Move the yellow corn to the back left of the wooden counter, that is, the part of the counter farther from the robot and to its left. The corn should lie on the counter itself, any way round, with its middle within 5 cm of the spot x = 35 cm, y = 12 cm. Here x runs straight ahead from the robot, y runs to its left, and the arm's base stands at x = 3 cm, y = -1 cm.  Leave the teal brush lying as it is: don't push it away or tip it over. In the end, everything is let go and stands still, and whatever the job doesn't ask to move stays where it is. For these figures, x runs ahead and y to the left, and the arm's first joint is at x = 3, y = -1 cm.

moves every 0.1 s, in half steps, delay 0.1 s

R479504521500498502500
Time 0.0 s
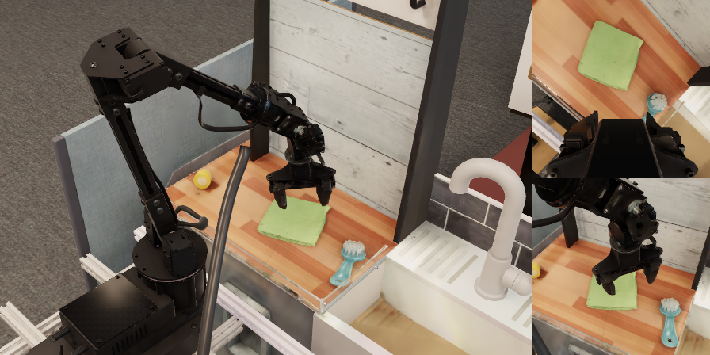C537 R519669457514597522401514500049

R462504548500498502500
R451506561498494502500
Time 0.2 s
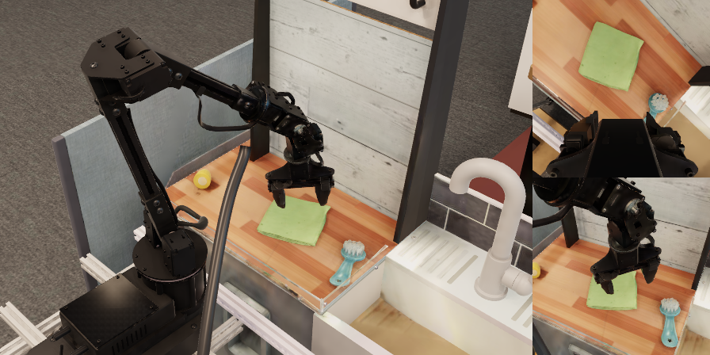C537 R517670458513597521401513502049

R449508563500492502500
R449510561500492504500
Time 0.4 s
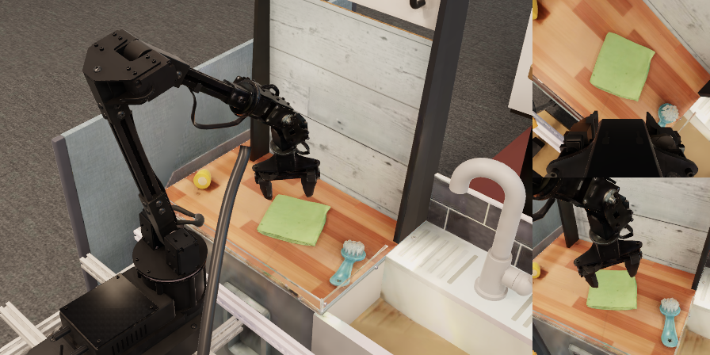C537 R511670465513597521401513499049

R449510561498492504500
R449510563500492504500
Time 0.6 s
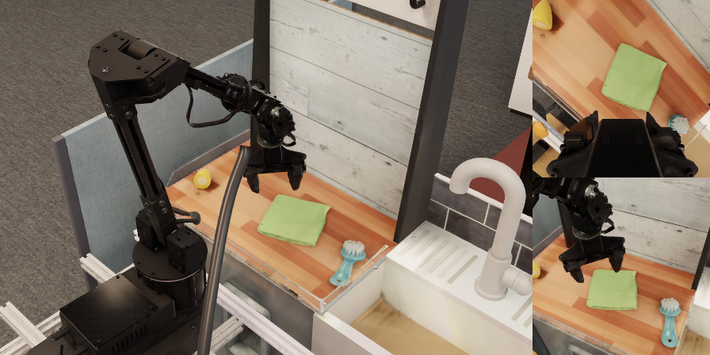C537 R507671469510597520401511498049

R449510565500492504500
R453508567502494502500
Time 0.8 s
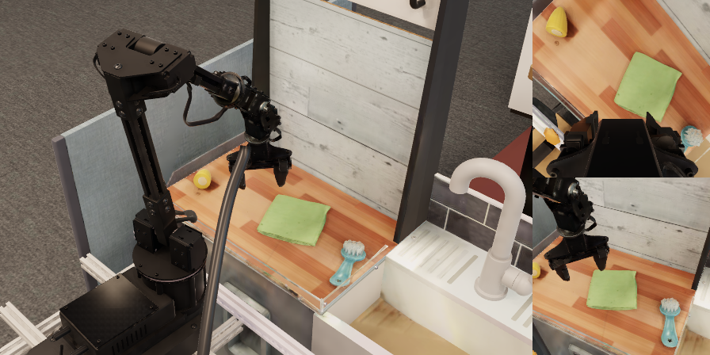C537 R502673473508598519401509495049

R451510567502494502500
R449512565500492504500
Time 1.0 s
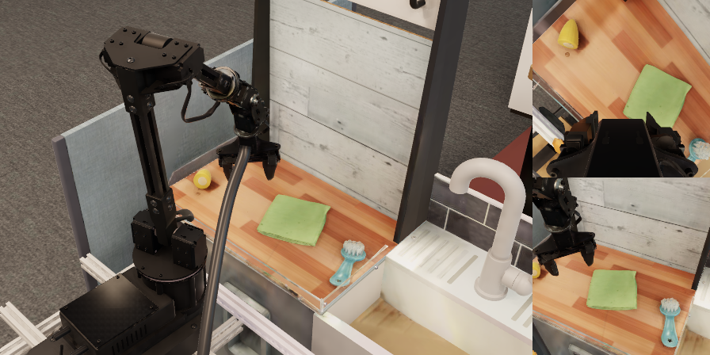C537 R496674480507598518401508493049

R449512565500492504500
R449516565500494504500
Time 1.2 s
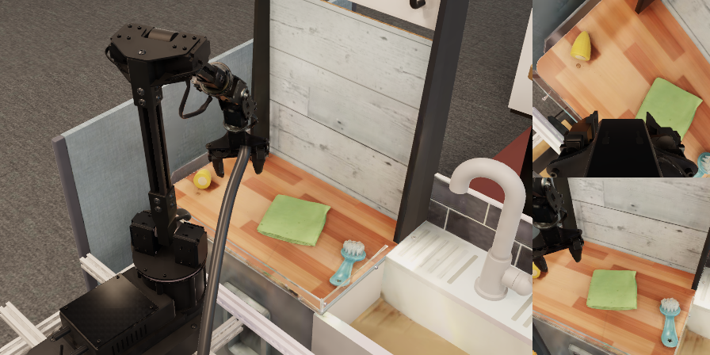C537 R491675486505598518401507490049

R449518565500494504500
R455518558
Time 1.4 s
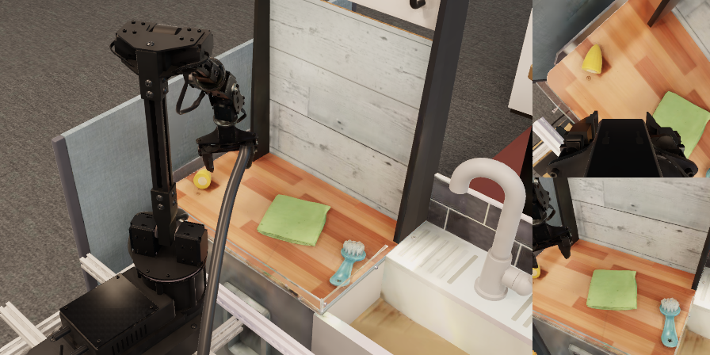C537 R488677490504598517401506488049

R468512544502498502500
R476516533502498502500
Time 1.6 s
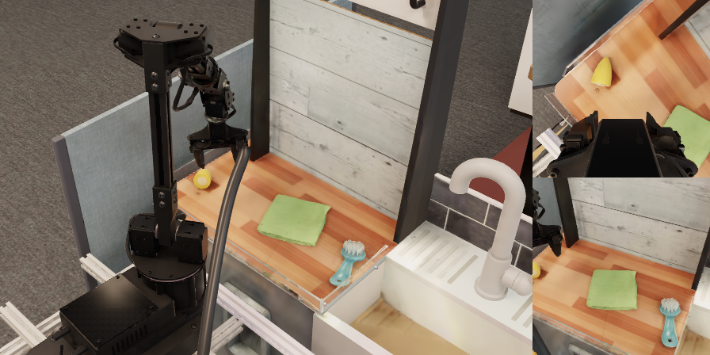C537 R484678494503599517401505487049

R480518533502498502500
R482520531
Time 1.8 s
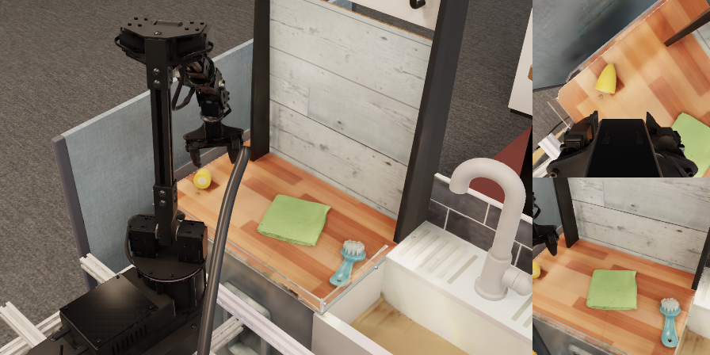C537 R482680496503599516401505485049

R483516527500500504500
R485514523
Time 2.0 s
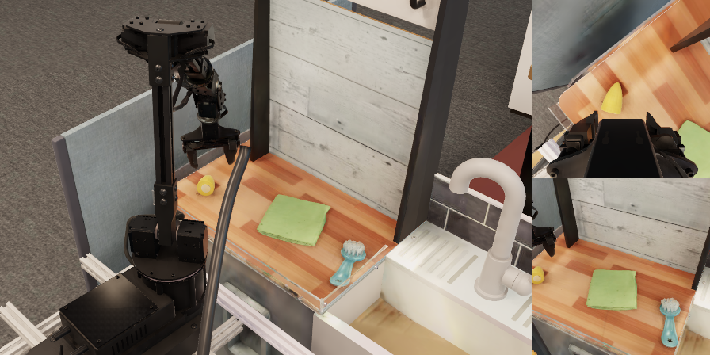C537 R481682499502599516401505484049

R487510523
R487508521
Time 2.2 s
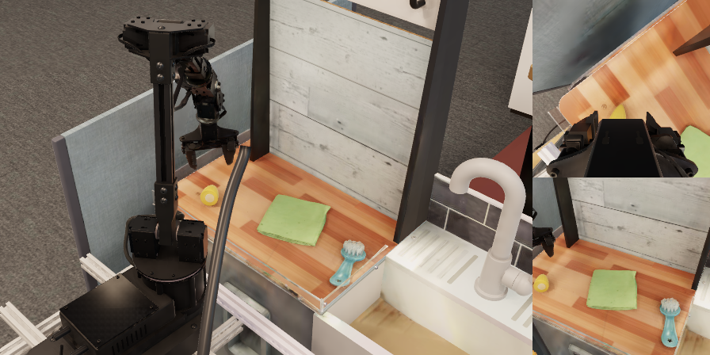C537 R480683500502599515402505482049

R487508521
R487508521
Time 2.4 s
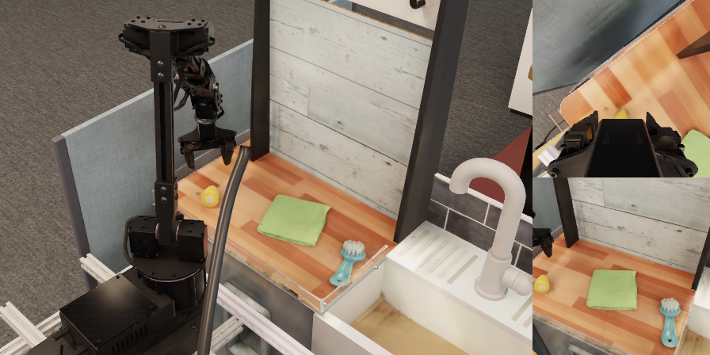C537 R479684500502599515402505482049

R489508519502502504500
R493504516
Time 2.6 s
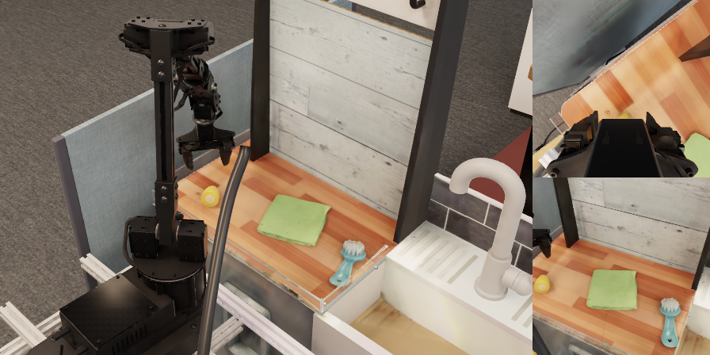C537 R478685502502599515402505483049

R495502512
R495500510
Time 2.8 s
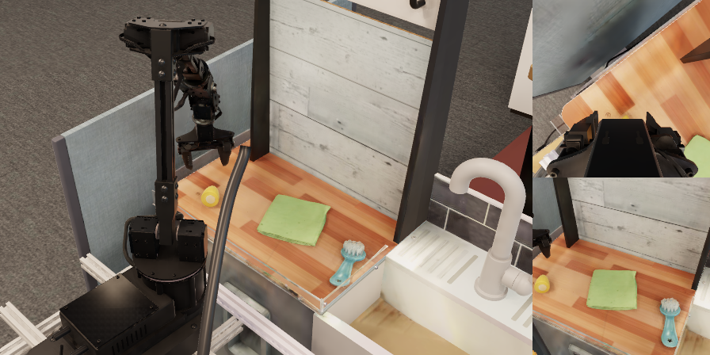C537 R478685502502599515402504483049

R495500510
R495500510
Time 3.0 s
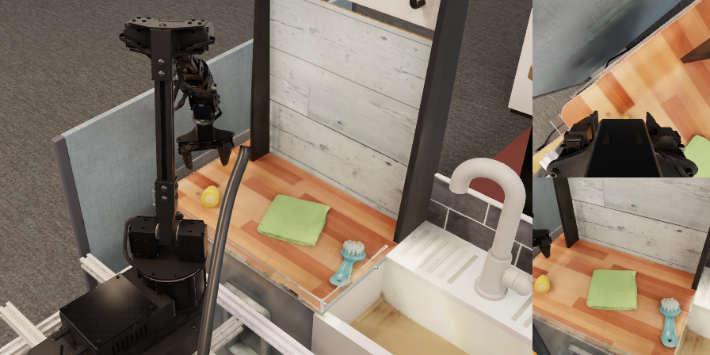C537 R478685502501599515402504483049

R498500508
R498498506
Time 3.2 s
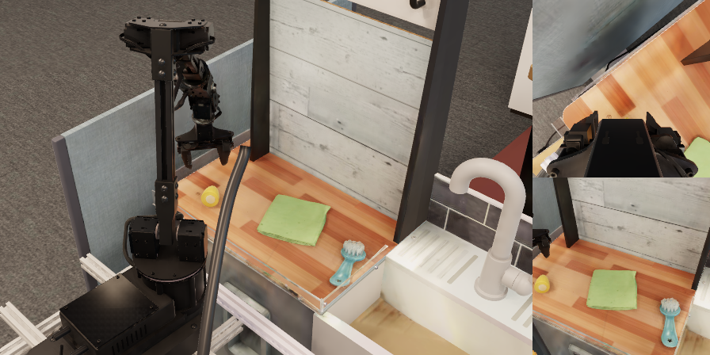C537 R478685503501599516401504484049

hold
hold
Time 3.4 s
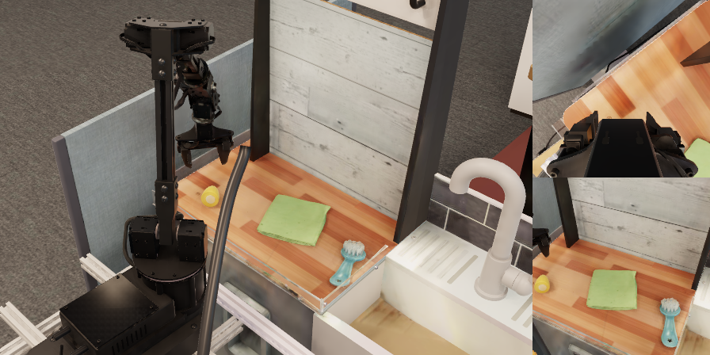C537 R478685503501599516401503484049

hold
R510506471494508498500
R517510447486516499500
R519508447486516499500
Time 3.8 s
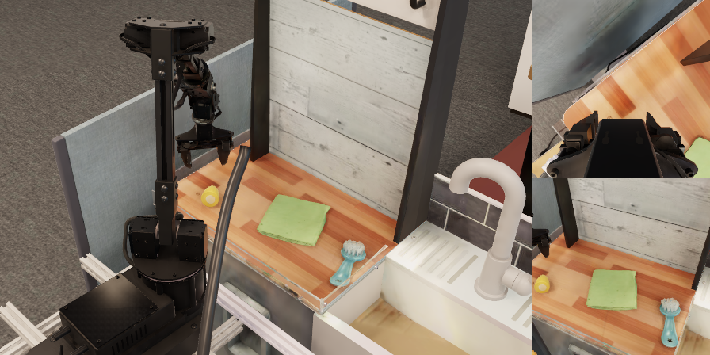C537 R478686500501599513401503488049

R514520463488512499500
R512530471488512499500
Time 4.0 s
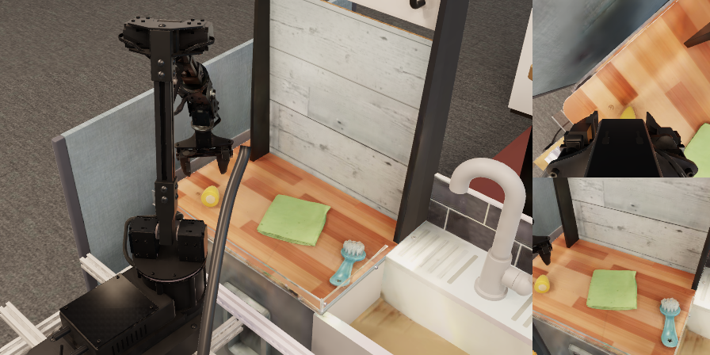C537 R479687497502599511400503491049

R513532475488512499500
R511530479490510499500
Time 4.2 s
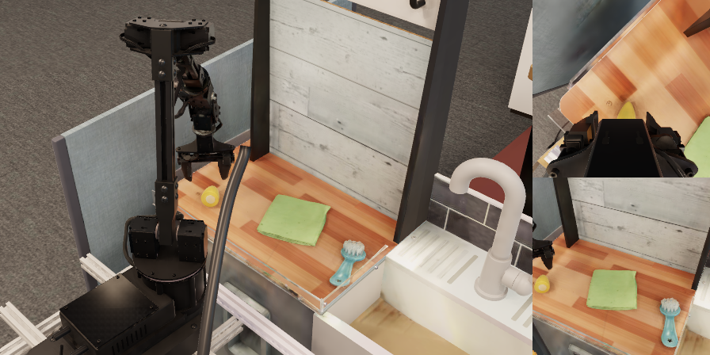C537 R479690496502600507400502495049

R509524485490508499500
R505522488492506498500
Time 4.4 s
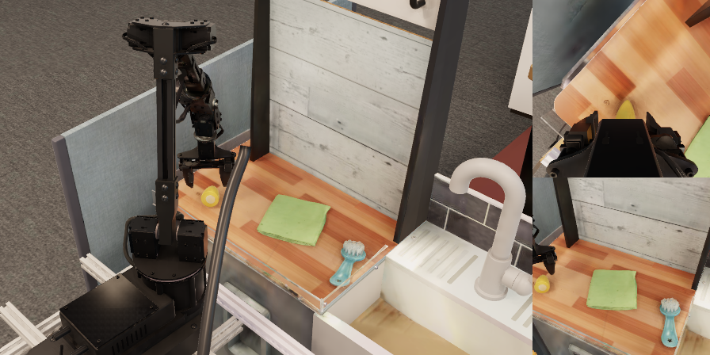C537 R480692495502600505400503497049

R505520490492504498500
R506518494494504498500
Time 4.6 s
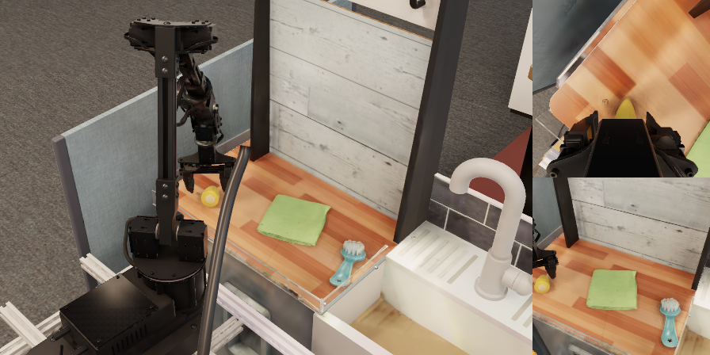C537 R480694494503600503400503499049

R506518494494506498500
R506516496494504498500
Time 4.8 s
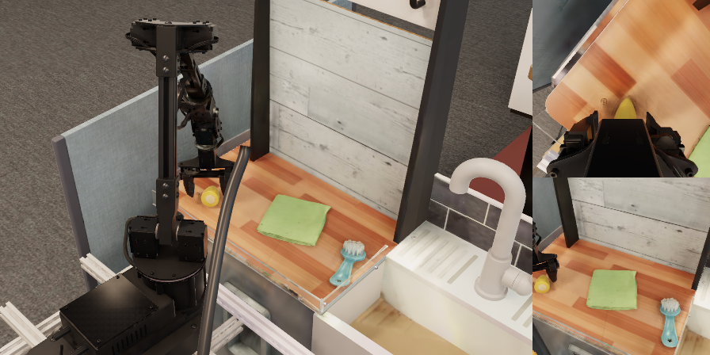C537 R480696493503600500400503500049

R506510498
R504504498
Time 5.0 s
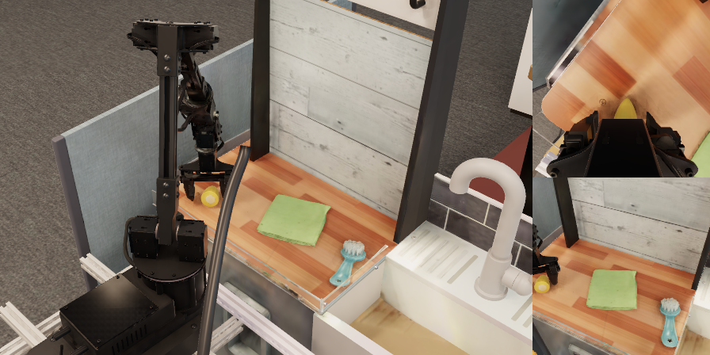C537 R480697493503600499400503501049

R504500498
R504500498
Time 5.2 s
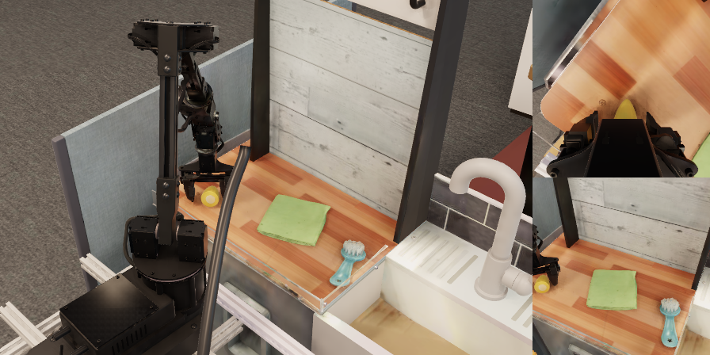C537 R480697492503600499400503501049

R506500500
R506500498
hold
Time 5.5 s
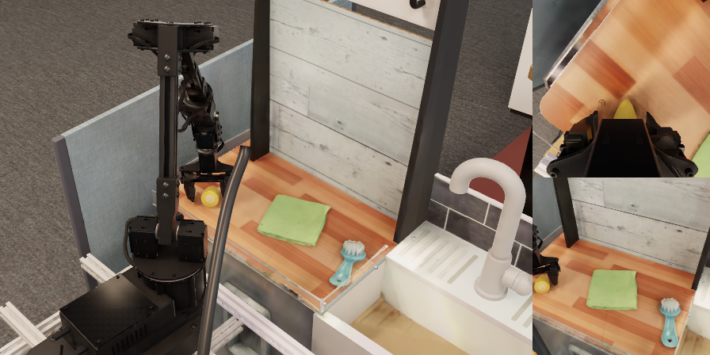C537 R480697492503600499400503501049

hold
R502500500500502500460
